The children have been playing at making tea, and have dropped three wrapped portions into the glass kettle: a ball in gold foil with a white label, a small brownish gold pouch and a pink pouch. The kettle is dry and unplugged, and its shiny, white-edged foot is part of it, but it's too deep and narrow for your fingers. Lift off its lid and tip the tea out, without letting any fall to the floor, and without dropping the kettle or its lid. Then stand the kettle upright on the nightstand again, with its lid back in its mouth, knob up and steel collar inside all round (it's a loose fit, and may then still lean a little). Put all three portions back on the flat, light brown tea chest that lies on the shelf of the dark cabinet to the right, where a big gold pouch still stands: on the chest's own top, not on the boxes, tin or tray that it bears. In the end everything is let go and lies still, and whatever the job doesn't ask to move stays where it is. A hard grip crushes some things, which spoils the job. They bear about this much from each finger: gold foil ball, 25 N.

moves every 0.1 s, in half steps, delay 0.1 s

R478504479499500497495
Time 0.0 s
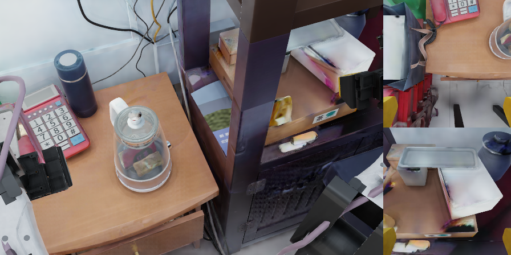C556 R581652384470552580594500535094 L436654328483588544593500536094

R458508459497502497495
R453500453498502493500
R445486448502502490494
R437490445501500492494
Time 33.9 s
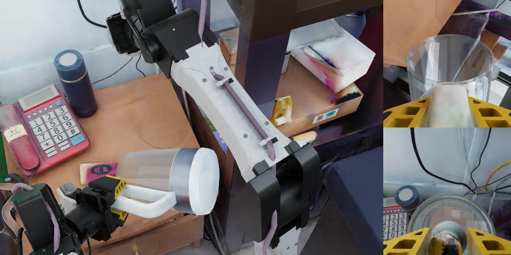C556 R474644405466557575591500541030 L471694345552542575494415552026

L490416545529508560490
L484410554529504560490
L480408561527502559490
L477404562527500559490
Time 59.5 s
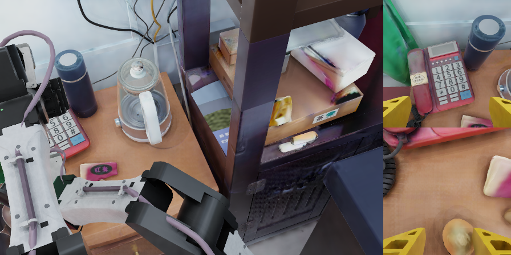C556 R433721353479582553594501535038 L426668380476567570595500532068

R528556481483496487495
R527556480483494487495
R525556479483494487495
R524556477483494487495
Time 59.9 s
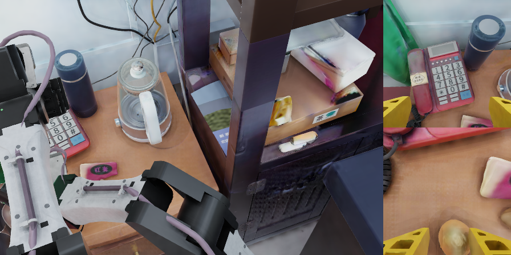C556 R434721354480582554594501535032 L426668380476567570595500532068

R524556477483494489495
R524554477483494489495
R522554476483494489500
R520554473483494489500
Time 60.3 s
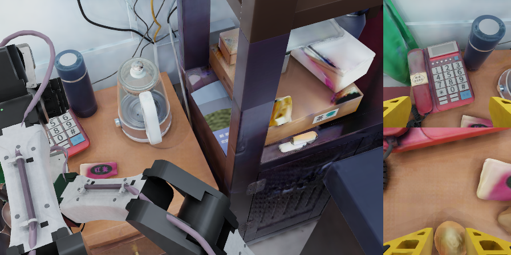C556 R435721355480582554594500534026 L426668380476567570595500532068

R520554473483494489500
R520554473483494489500
R520554473483494489500
R520554473483494489500
R520554473483494489500
R520554473483494489500
R520554473485494490500
R520554473483494489500
R520554473483494489500
R520554473483494489500
R514524480483494489534
R509496486483494489534
R503488491488494493516
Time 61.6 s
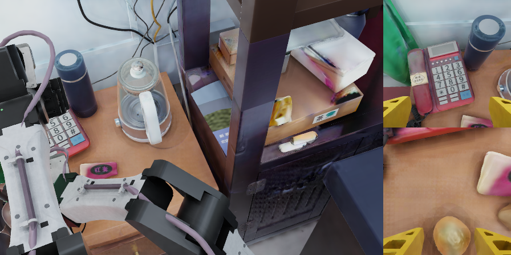C556 R438726352486587547593496536059 L426668380476567570595500532068

R483464506500496506500
R486478508502498507500
R492494505
R493502506
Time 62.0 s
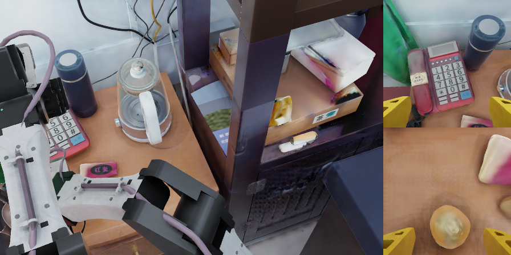C556 R436725352484587547593498536059 L426668380476567570595500532068

R498506506
R505514504
R508516503
R508518501
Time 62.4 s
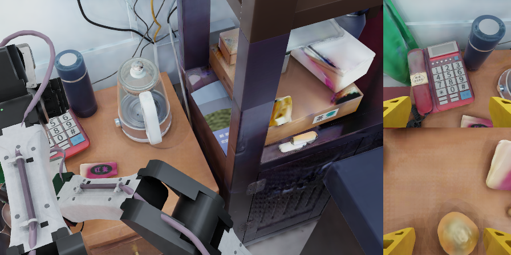C556 R434726352481586547593500536059 L426668380476567570595500532068

R513522500
R513520500
R515516499
R513510500
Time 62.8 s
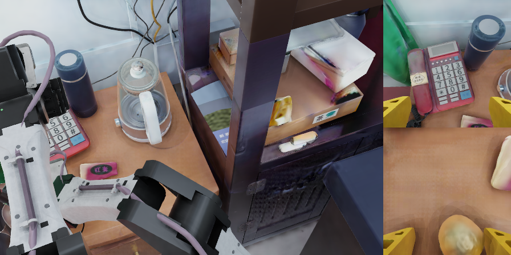C556 R434728352482586547593500536059 L426668380476567570595500532068

R513506500
R513504500
R513506500
R513506500
R510502502
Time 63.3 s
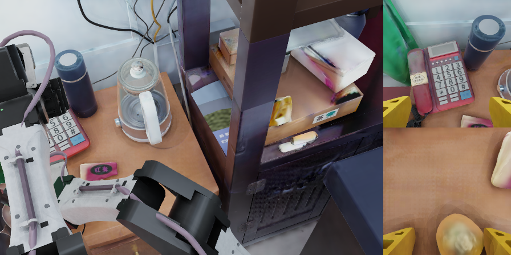C556 R435729352482587547593499537059 L426668380476567570595500532068

R505498504
R502496505
R503496503
R503496503
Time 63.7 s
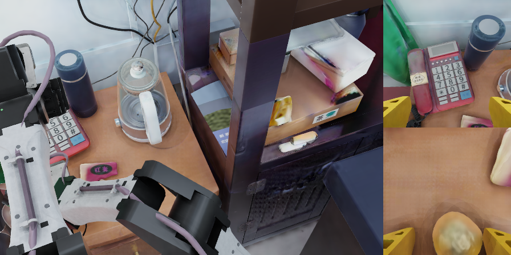C556 R435729352483587547593499537059 L426668380476567570595500532068

R503496503
R503496503
R501496503
R502496501
R502496501
R502496501
R502496501
R502496501
R500496500
hold
hold
R500496500
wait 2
R500496504500500500495
R502494507500500500495
R502494507500500500495
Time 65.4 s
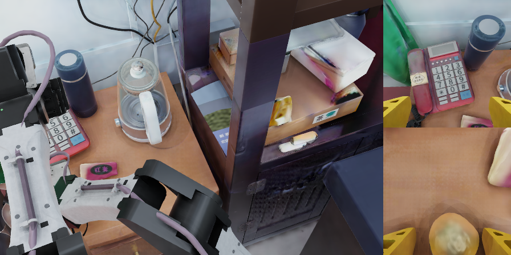C556 R436729353483587546593499537055 L426668380476567570595500532068

R500494504502498501495
R497494501502498501495
R496494499501498503495
R496494500501500503495
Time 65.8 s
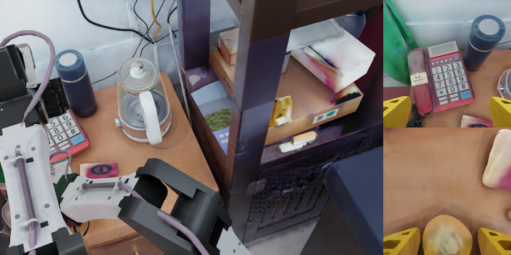C556 R437729353483587546593498537048 L426668380476567570595500532068

R496494500501500503495
R493494502501500503495
R494496500501500503495
R495496502501500503495
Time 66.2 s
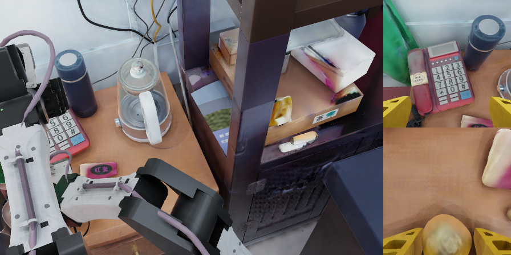C556 R437729353483587546593498537041 L426668380476567570595500532068

R496496500499500502495
R496496500500500500495
R496496500500500500495
R496496500500500500495
